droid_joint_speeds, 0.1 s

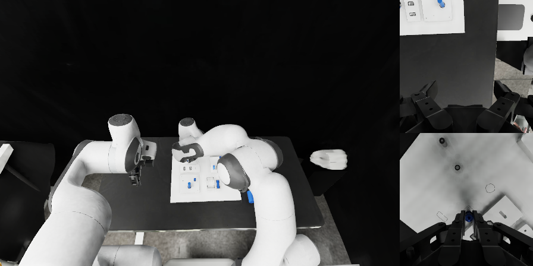R joints 18 37 10 -103 -10 140 33, 577 52 45, 0 0 -100, -69 -72 0, 11. L joints 0 -40 -1 -153 0 112 45, 331 247 307, -2 1 -100, -100 1 2, 85. Camera -111 21 1093, 65 -3 -76, -2 -100 2

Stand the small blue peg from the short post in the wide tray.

[-0.01, -0.10, 0.01, -0.02, 0.03, -0.08, -0.02, 1.00, 0.00, 0.00, 0.00, 0.00, 0.00, 0.00, 0.00, 0.00]
